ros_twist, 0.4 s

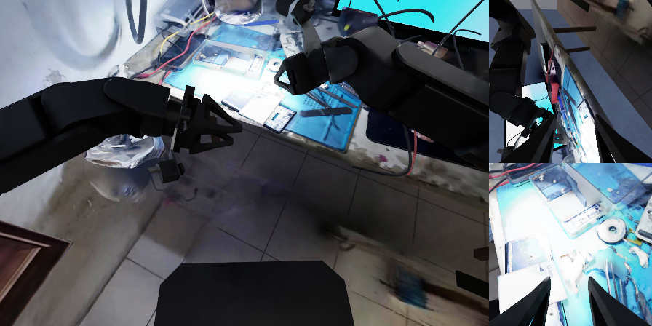R 614 -70 63, 56 49 -67, 60 -80 -7, 39. L 454 43 73, -1 -92 -40, 5 40 -92, 40. Base. Camera 219 23 374, 51 -1 -86, -2 -100 0

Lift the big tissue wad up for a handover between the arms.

right_twist: {linear: {x: 0.002, y: -0.008, z: 0.000}, angular: {x: 0.00, y: 0.00, z: -0.01}}
right_gripper: {position: 0.038}
left_twist: {linear: {x: 0.000, y: 0.000, z: 0.000}, angular: {x: 0.00, y: 0.00, z: 0.00}}
left_gripper: {position: 0.040}
cmd_vel: {linear: {x: 0.000, y: 0.000}, angular: {z: 0.000}}
